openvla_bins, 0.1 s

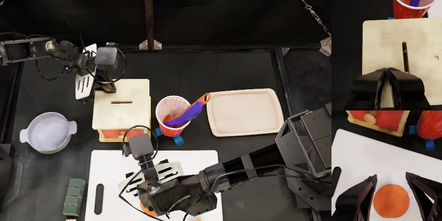R -46 157 810, -16 -7 98, 94 -32 13, 52. L -144 -58 856, 57 37 73, -3 90 -44, 0. Camera 866, 2 -44 -90

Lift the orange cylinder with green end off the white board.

141 139 121 116 131 122 233 128 128 128 128 128 128 0
